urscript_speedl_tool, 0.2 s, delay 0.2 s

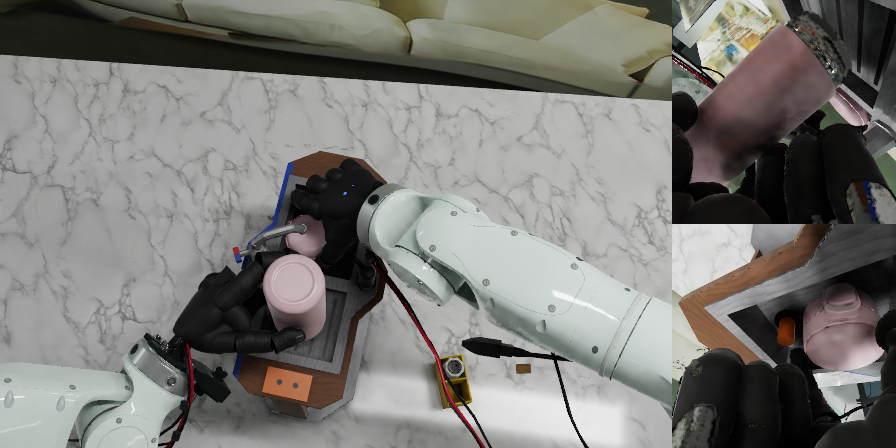R -10 879 314, -42 87 -28, 34 -14 -93, 65, tips -10 -106 197, -2 -187 195, -10 -138 116, 11 -132 107, 20 -121 92. L -41 794 193, 99 -12 -8, 9 4 100, 59, tips -19 116 197, -14 190 201, -10 135 108, 3 134 100, 19 124 93. Camera 1122, 0 94 34, 100 0 0

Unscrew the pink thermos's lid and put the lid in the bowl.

speedl(in_tool([0.002, 0.057, -0.103, -0.02, -0.03, 0.01]), a=5) # right
rq_move(70) # right
set_thumb([0.000, 0.000, 0.000]) # right
set_index([0.000, 0.000, 0.000]) # right
set_middle([0.000, 0.000, 0.000]) # right
set_ring([0.000, 0.000, 0.000]) # right
set_little([0.000, 0.000, 0.000]) # right
speedl(in_tool([-0.001, -0.003, 0.002, 0.00, 0.00, 0.00]), a=5) # left
rq_move(212) # left
set_thumb([0.000, 0.000, 0.000]) # left
set_index([0.000, 0.000, 0.000]) # left
set_middle([0.000, 0.000, 0.000]) # left
set_ring([0.000, 0.000, 0.000]) # left
set_little([0.000, 0.000, 0.000]) # left
